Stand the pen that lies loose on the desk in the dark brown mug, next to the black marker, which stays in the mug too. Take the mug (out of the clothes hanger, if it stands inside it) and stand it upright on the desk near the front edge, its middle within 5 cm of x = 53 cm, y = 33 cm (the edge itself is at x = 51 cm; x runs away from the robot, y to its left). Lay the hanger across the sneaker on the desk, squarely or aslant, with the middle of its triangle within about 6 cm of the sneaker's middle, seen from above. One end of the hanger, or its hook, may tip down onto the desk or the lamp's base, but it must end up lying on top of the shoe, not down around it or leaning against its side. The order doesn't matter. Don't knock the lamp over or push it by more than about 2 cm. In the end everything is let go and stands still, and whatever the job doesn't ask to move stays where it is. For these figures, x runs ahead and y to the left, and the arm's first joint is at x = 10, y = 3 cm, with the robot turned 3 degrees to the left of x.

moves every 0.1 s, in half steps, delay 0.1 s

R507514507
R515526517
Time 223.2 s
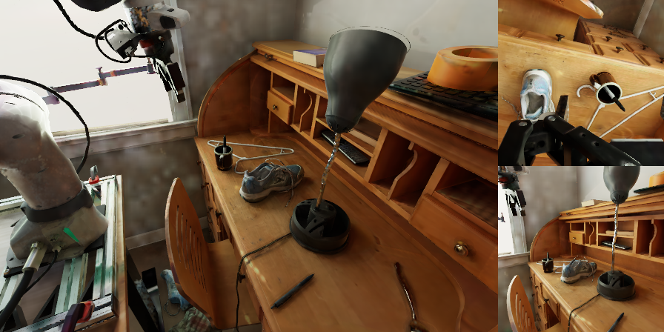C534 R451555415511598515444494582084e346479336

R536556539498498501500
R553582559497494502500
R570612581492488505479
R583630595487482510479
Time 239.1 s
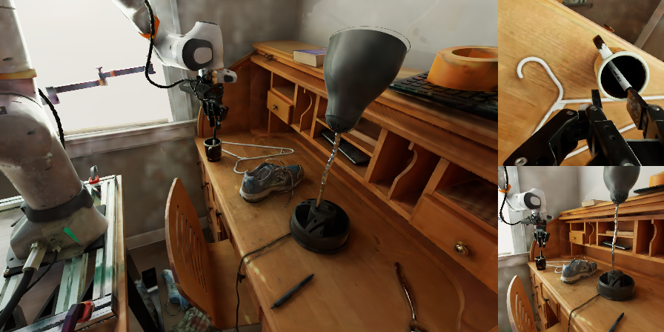C534 R468600464500600499426500567028e407472385

hold
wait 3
R505502485
R511504469
R523512431
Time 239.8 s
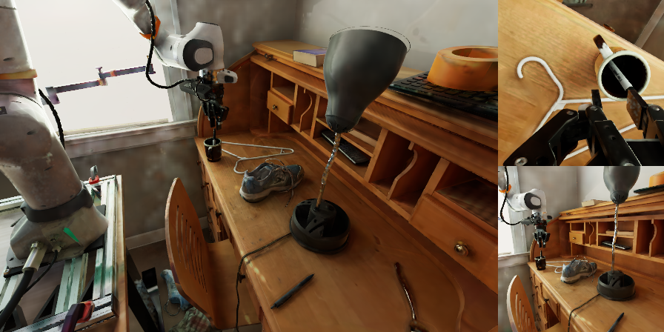C534 R469600464500600499426500567028e407472384

R532518397
R540522360
R543522339504502495500
R540518326507502493500
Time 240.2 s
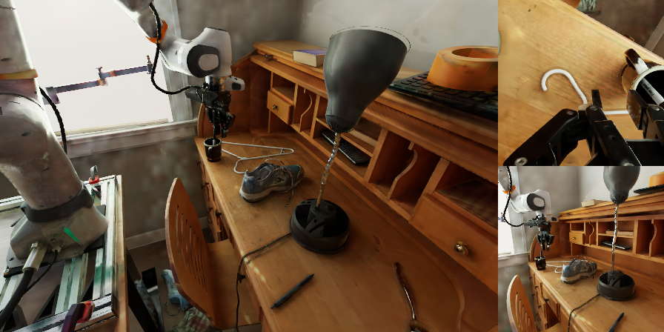C534 R476604451498600498426500567028e408471382

R535516322508504490500
R532514324510504489500
R528514327510504489500
R528516329510504486500
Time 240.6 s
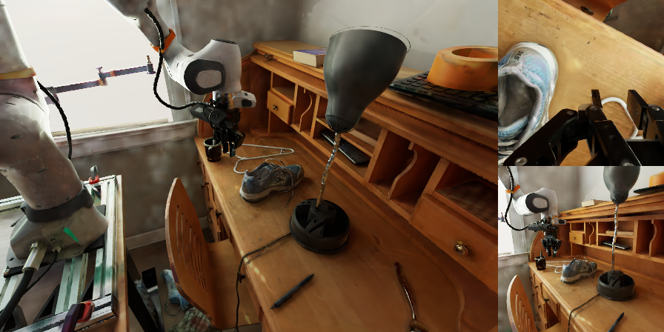C534 R486609422500600501428500569028e408469375

R529516331510506486500
R530518333511506484500
R532518336511506484500
R535520337513506483500
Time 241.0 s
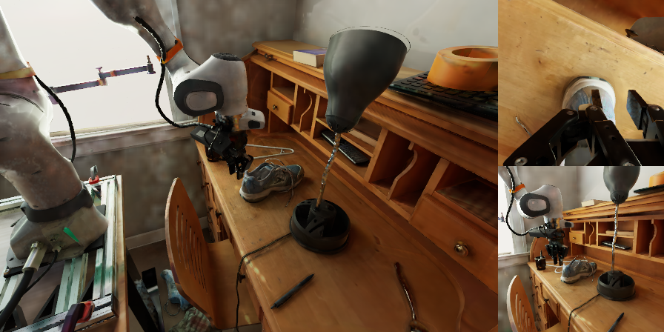C534 R492612399505600505430500572028e408469369

R538522337513508483500
R541526335512508481500
R544530333510508482500
R548532331507508481500
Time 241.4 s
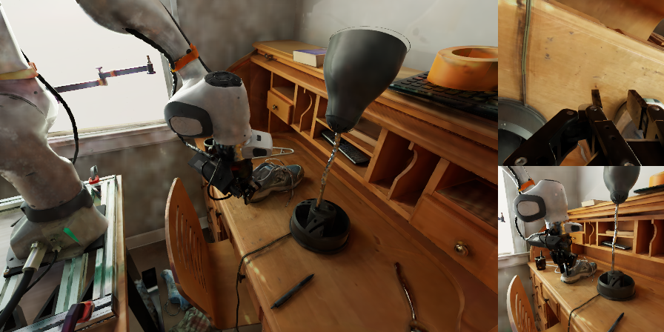C534 R499615374512598513434498575028e412469365

R555532331507510481500
R561530330507510481500
R563530329507510484500
R562528339508508486500
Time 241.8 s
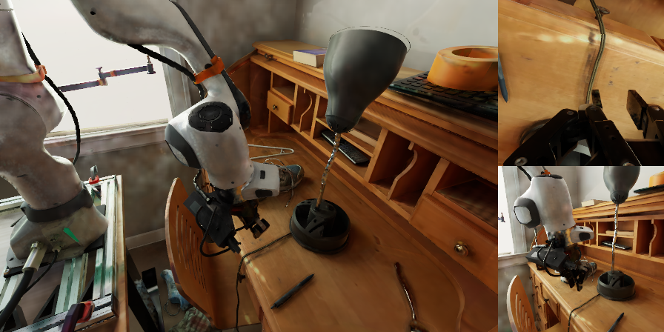C534 R505619349522596517438500579028e419472360

R560526347509506487500
R552524368508506490500
R545524387505504492500
R533524421502504496500
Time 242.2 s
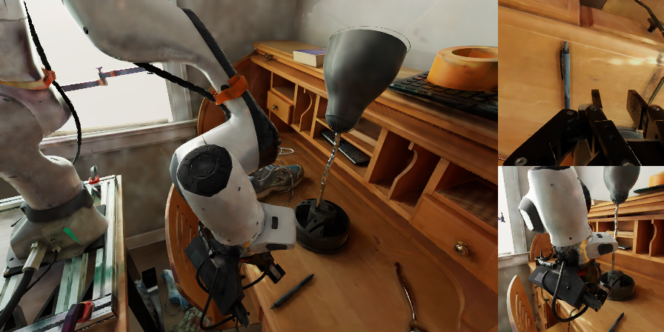C534 R514622324529593522442499581028e428478352

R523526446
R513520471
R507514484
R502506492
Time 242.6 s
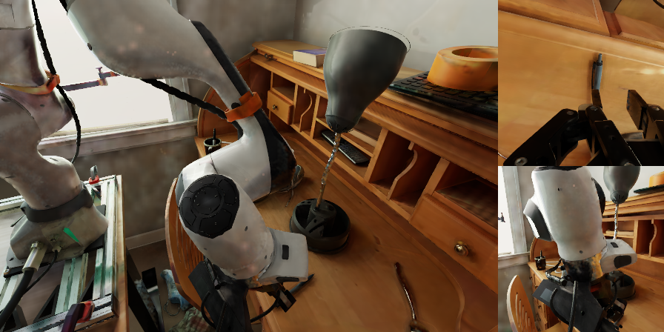C534 R516625319530593522442499582028e432481349

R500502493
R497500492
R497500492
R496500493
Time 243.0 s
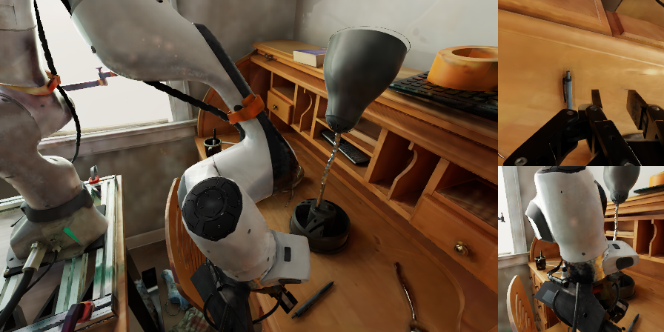C534 R517625319530593522442499582028e433482349

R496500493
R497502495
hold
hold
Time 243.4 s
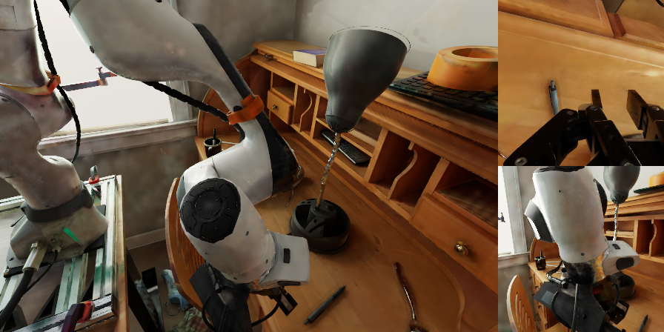C534 R517625318530593522443499582028e433482348

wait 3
R514504496
R528508492499500498500
R547510485504498491500
R561514481509498485500
R580516476514498482500
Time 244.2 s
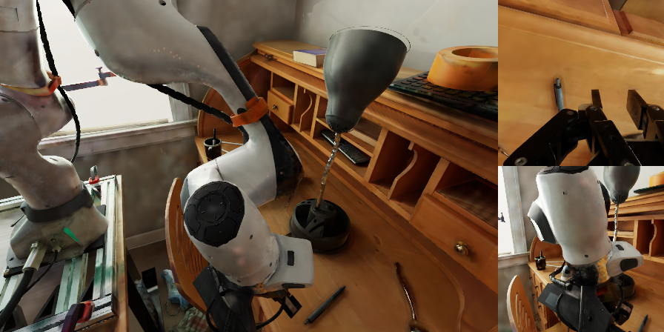C534 R520626317532592522442500582028e435483348

R591518472515498483500
R577514476513498487500
R570518480508498490500
R564522486506498494500
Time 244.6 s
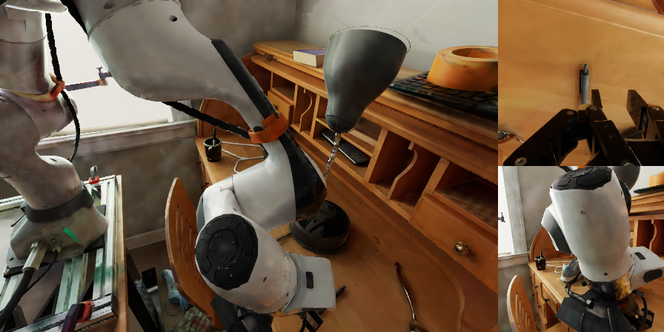C534 R530627313538588527442501582028e439488344

R549518495505498497500
R535522499
R520526502
R513530501
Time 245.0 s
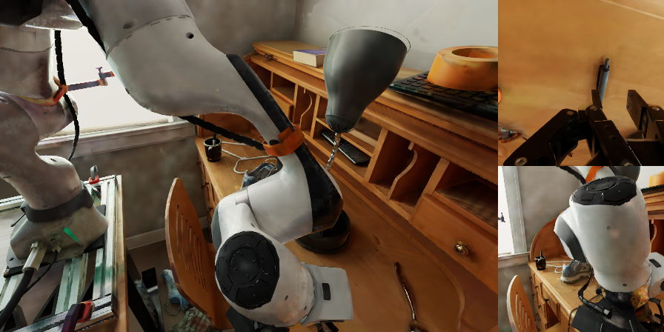C534 R535631311539588528441501581028e444493342

R510530501
R509522499
R509520499
R510518501
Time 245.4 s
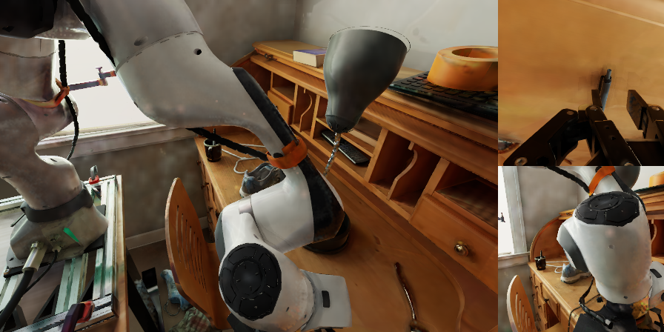C534 R535635312539588528441500581028e445495341

R510518501
R510514501
R509514499
R511516498
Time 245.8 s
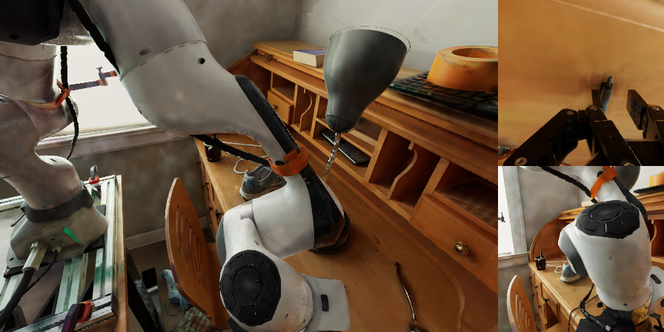C534 R535637312539587529441500581028e446497340

R511516498
R508512497
R508508497
R508504497
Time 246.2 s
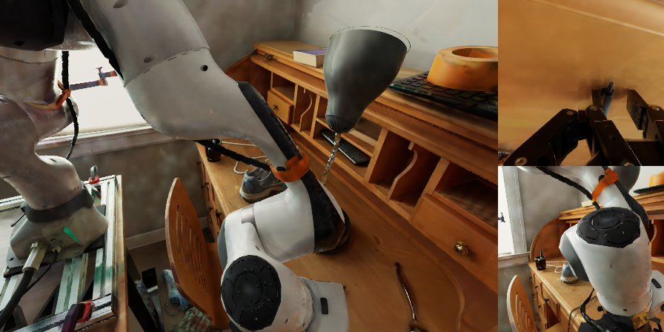C534 R536639312539587529441499581028e447498340

R508504497
R508504497
R508504497
R503504498
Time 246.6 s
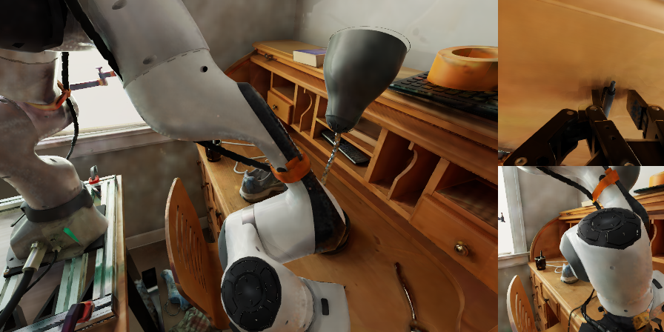C534 R536639312540587530441499581028e447498339

R502504499
R500504500
R498504501
R498504501
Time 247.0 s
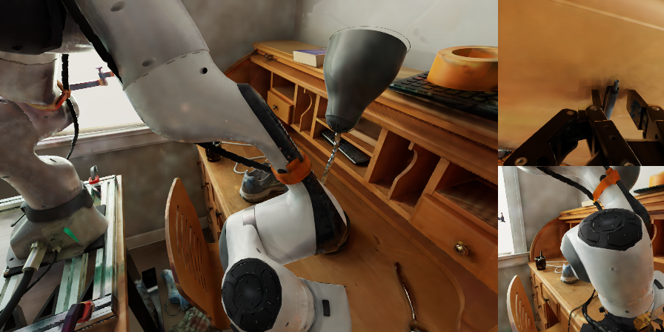C534 R537639311540587529441500581028e447498339

R498504501
R498504501
R498504501
R498504501
R498504501
R498504501500500500472
R498504501500500500472
R498504501500500500475
R500500500500500500485
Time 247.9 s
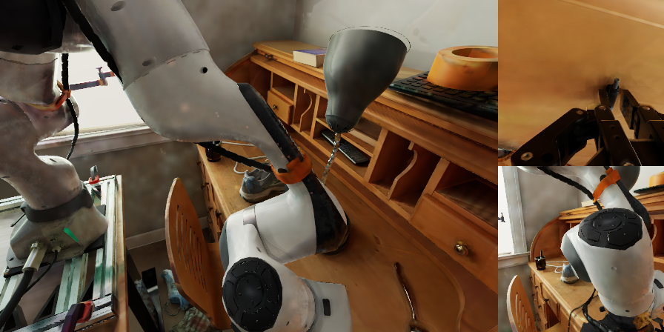C534 R537638312540587530441500581008e447498339

R500500500500500500492
R500500500500500500492
R500500500500500500492
R500486500
R500472500
R500448500
R500424500
R498416501
R497414502
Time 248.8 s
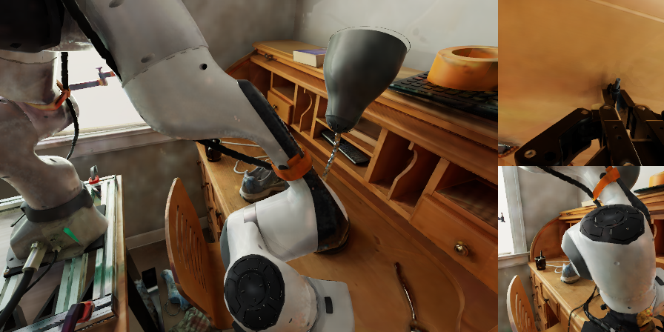C534 R538636311541587529441501580008e446498339

R490430506
R481448512
R476460515505502504492
R475466516506502506492
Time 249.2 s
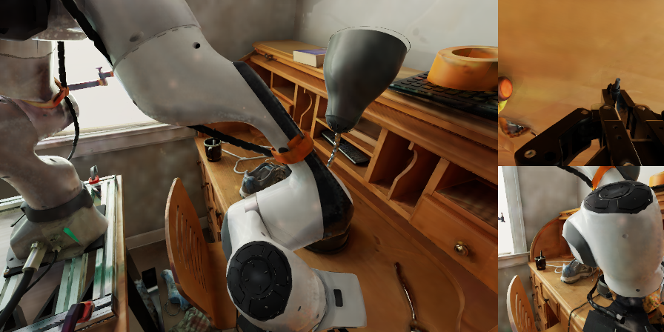C534 R540631310542586528441503581008e445495340

R476466515506502506492
R478466514505500504492
R482466513
R487470510
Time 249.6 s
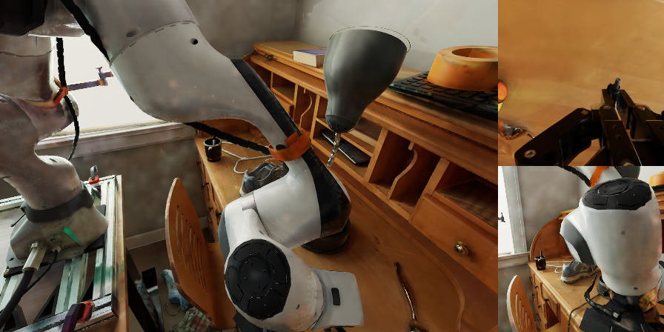C534 R538629311540587529441500581008e443493340

R494480506
R497490502
hold
R502506496
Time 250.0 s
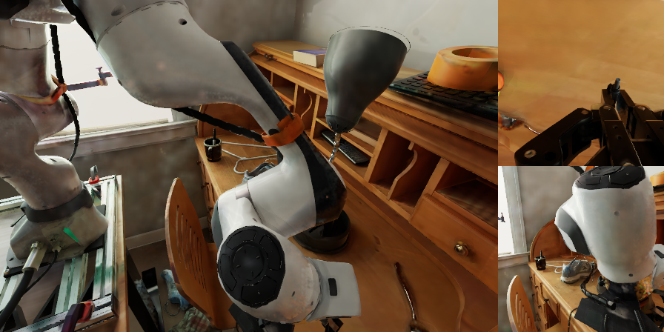C534 R537626312541586530441500581008e441491341

R505508497
R505506497
R505506497
R505506497
R505506497
R505506497
R507506496
R507504496
R507502496
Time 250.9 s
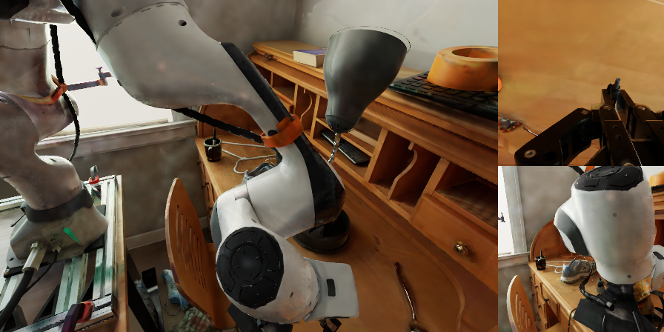C534 R536626312540587530441499581008e441491341

R507500496
R507500496
R505500497
hold
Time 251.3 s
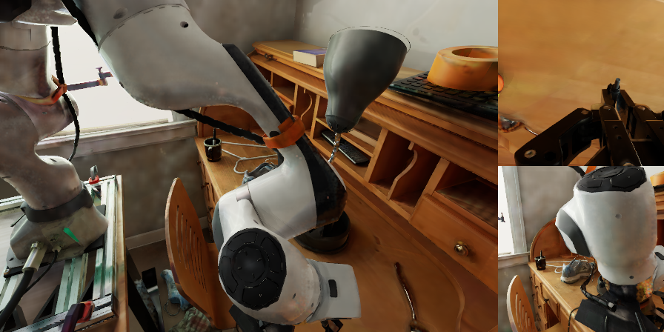C534 R537626312540587530441500581008e442491341

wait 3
R491494513
R483488525
R461472558
R440456589
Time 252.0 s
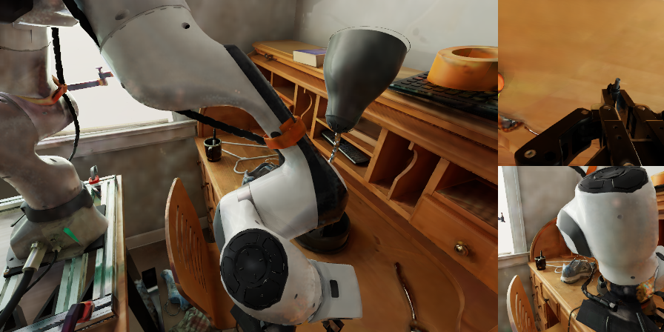C534 R537627313540587530441499581008e441490343

R414432620
R398412639
R386398649
R377394650
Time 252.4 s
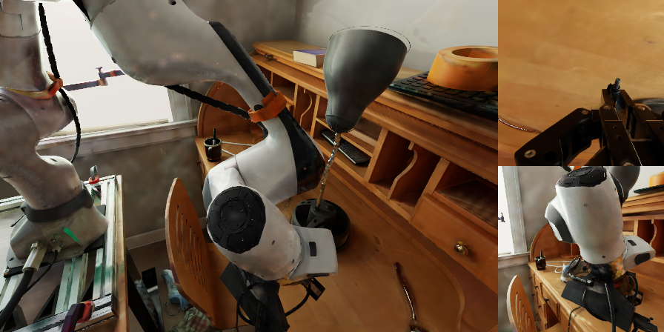C534 R529619330539587531439500579008e432482349

R375394651495506503492
R377398650493506507492
R383404653487504513492
R389410654483502518492
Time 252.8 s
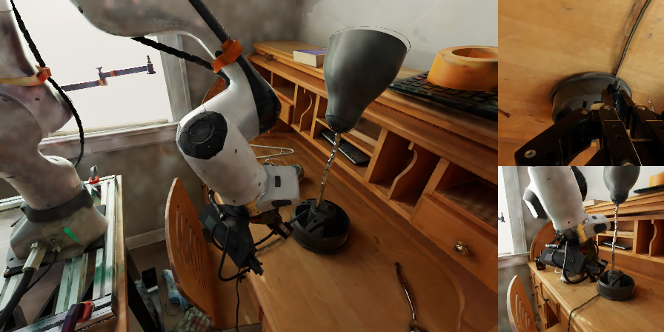C534 R518608349537588529439500579008e417472357

R399418655478500521492
R406426655474500523492
R415436655469500526492
R418446655467500530492
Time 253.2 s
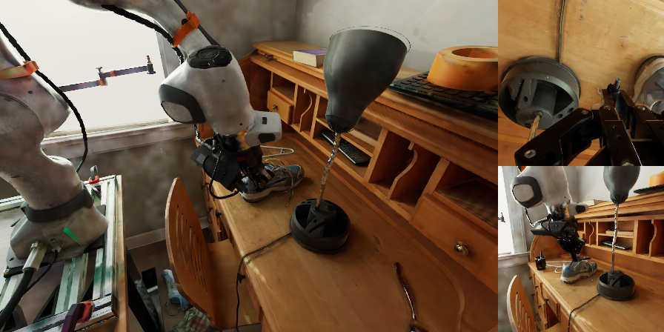C534 R507596378524595518435502576008e400466364

R422454655465500534492
R432460651463498535492
R439464651462498538492
R443470654461498539492
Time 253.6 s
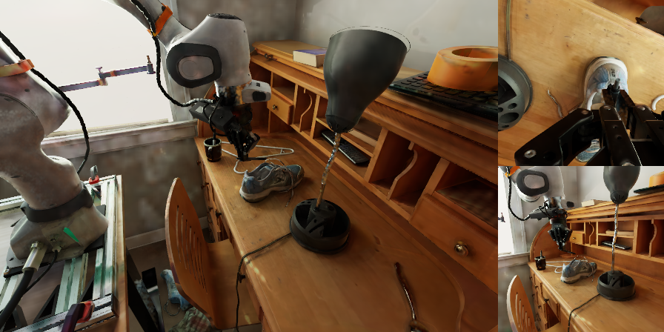C534 R496591399508600502432504573008e395466368

R439478656460496542492
R437488660460496542492
R428494656461496543492
R420496656461496543492
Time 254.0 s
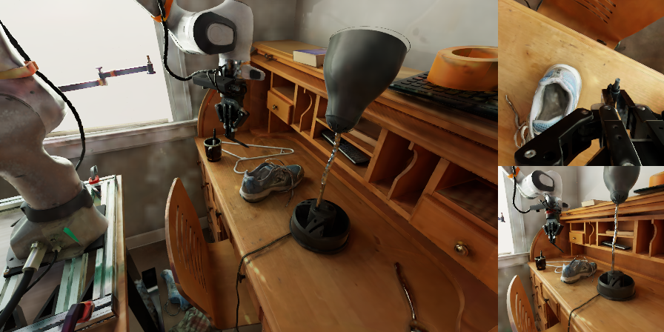C534 R485586422489598481427505569008e404468373

R409496649463496542492
R399494644463496539492
R396494628467498535492
R394494618470498531492
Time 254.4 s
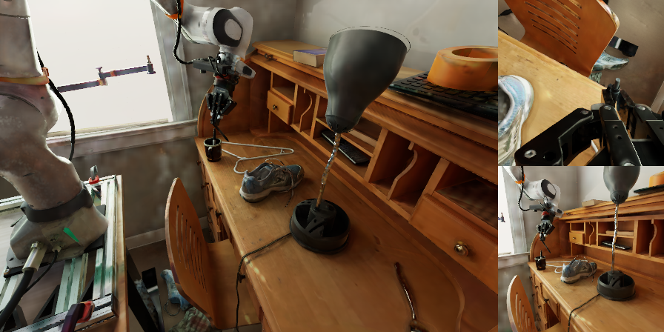C534 R467585445469587462424502564008e421477383

R406494594474498523492
R415494579479498520492
R436496556485500514492
R453498541489502509492
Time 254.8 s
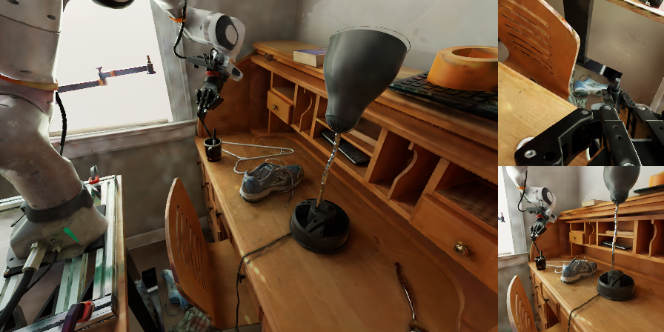C534 R455586456463580453422500562008e428484392

R469496526493504507492
R478494518493504504492
R482490513495504503492
R483490511
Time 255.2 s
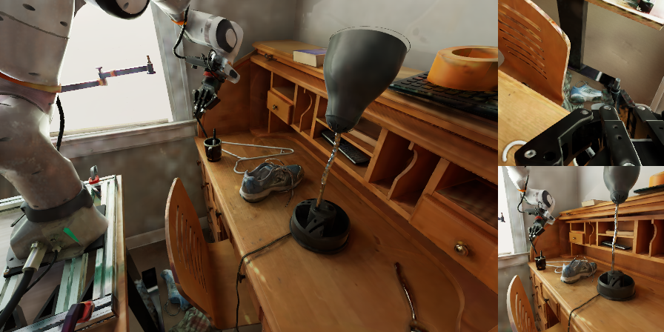C534 R453587459461577450422500562008e430488395

R482490509
R482490509
R482492509
R486494508
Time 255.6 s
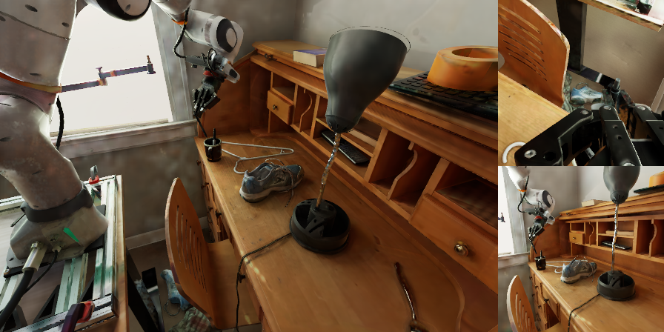C534 R452586460460577449422501563008e430488396

R492498505
R498500501
hold
hold
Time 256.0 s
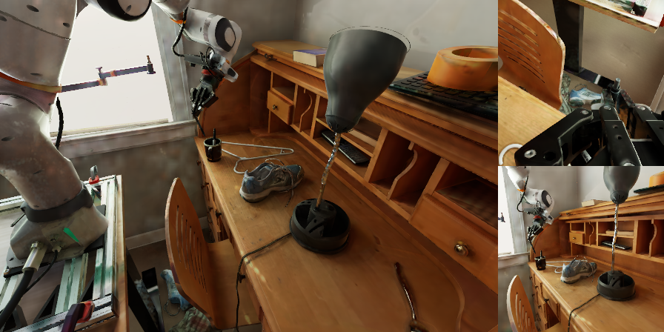C534 R450585460460576449422501563008e429488396

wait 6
R504514502
R507532507
R514562515
R520588525
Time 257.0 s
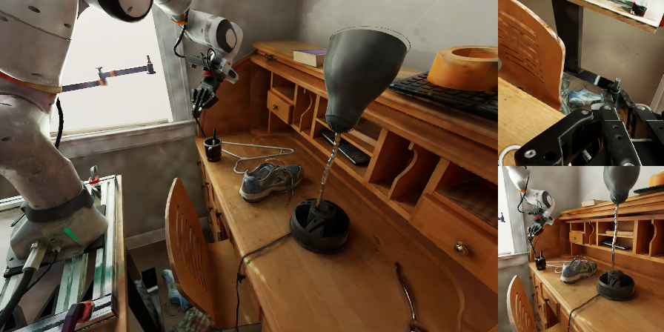C534 R451587460458576449423500564008e431490397

R525602532
R528606534
R527594532501494494492
R526578531501494494492
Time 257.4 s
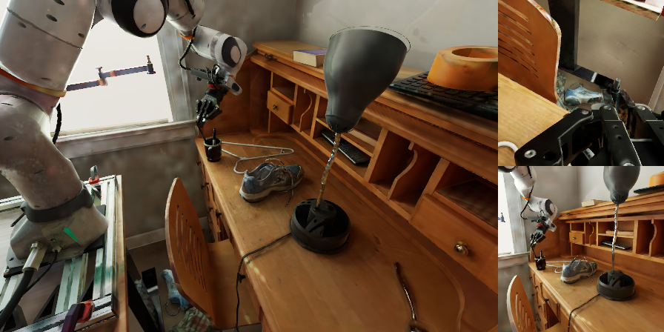C534 R453599463456575450424498565008e435496400

R522562528500494493492
R522550524500496493492
R519536519500496493492
R516524514502496492492
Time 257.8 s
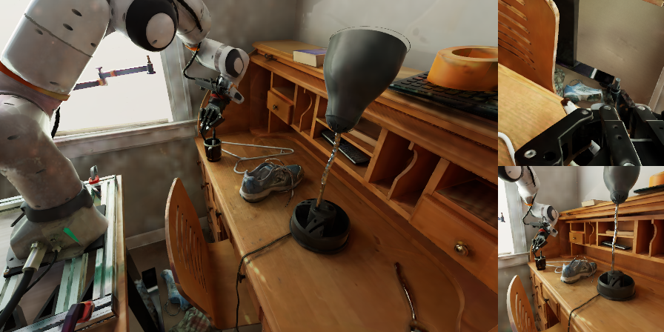C534 R454608465456575450424498565008e438502404

R514516510502494492492
R513510509502494492492
R511510507500494493492
R511510507500494493492
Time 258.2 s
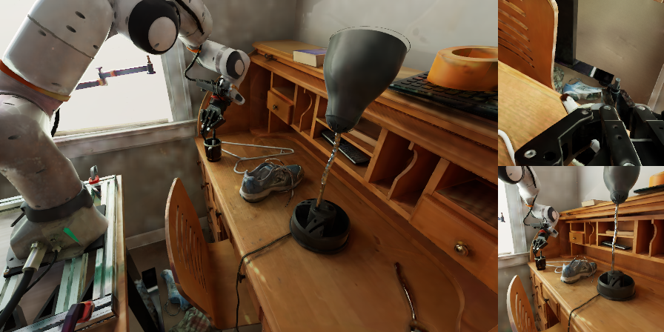C534 R455609466456575451424498565008e438503404

R509510506500496493492
R505508504
R503506501
R502502499
